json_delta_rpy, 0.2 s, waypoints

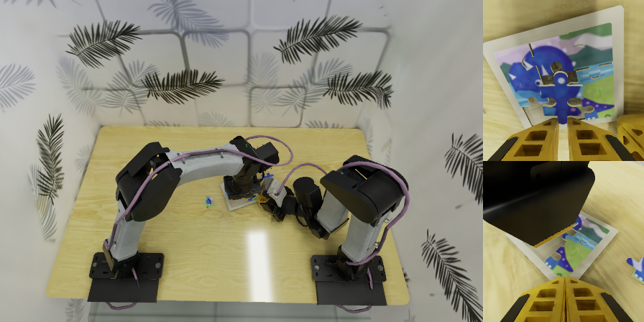R 206 -72 15, 37 80 -47, 91 -42 -1, 0. L 210 -9 32, -1 3 -100, 17 -99 -3, 7. Camera -123 -16 866, 48 1 -88, 1 -100 0

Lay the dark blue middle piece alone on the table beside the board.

{"right": {"position": {"x": -10.5, "y": -8.8, "z": -17.2}, "rotation": {"roll": -3.5, "pitch": 3.4, "yaw": -0.1}}, "left": {"position": {"x": -0.3, "y": -1.3, "z": 0.7}, "rotation": {"roll": -0.5, "pitch": 0.1, "yaw": 0.1}, "grip": 0.02}}
